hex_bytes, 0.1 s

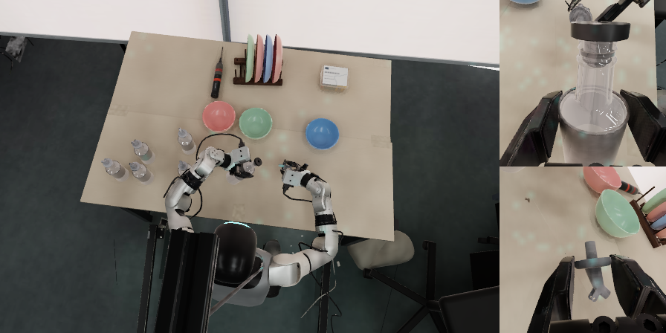R 127 1264 384, -64 49 59, 35 -50 79, 32. L 3 1240 371, 77 64 -7, 7 -19 -98, 53. Camera 1367, 0 96 29, 100 0 0

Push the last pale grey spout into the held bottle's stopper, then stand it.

8558227F27FA7E771ABFB8008008008008008007AF
